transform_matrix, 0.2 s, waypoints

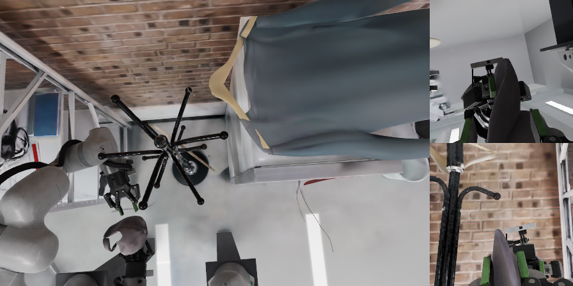R 216 55 1201, 90 0 -43, -5 99 -10, 26. L 310 82 1226, -93 -23 -27, 22 -97 8, 56. Camera 380 -268 2419, 15 -1 -99, -7 -100 0
right matrix: -0.423 -0.052 0.905 0.216 -0.115 0.993 0.004 0.055 -0.899 -0.102 -0.426 1.201; gripper: 0.026
left matrix: 0.283 0.217 -0.934 0.310 -0.019 -0.973 -0.232 0.082 -0.959 0.083 -0.271 1.226; gripper: 0.056

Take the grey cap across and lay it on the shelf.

right matrix: -0.422 -0.054 0.905 0.217 -0.115 0.993 0.006 0.055 -0.899 -0.102 -0.426 1.201; gripper: 0.000
left matrix: 0.276 0.218 -0.936 0.310 -0.018 -0.973 -0.232 0.080 -0.961 0.081 -0.265 1.222; gripper: 0.057
